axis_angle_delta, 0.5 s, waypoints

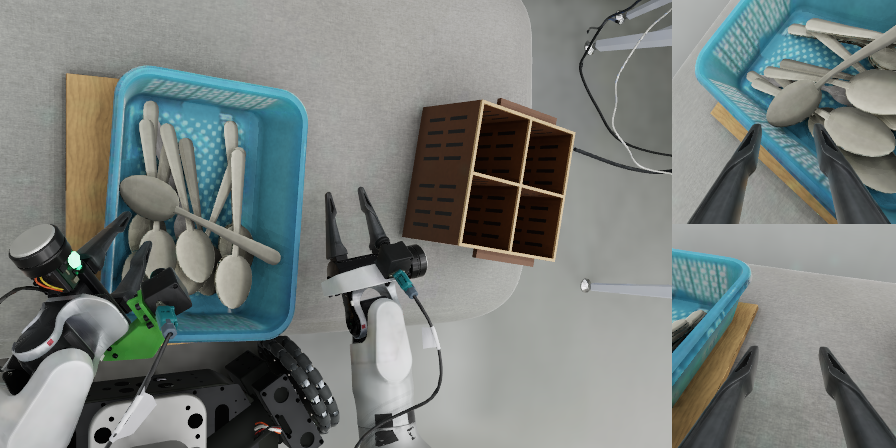R 300 -171 76, 96 12 -24, 13 -99 5, 41. L 268 83 108, 61 -53 -58, -78 -53 -33, 36. Camera 312 193 716, -5 -47 -88, -1 -88 48

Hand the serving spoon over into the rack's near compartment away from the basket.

left position: -2.3 -7.6 0.5; rotation: 0.45 0.23 -0.86 46.7; gripper: 3.5
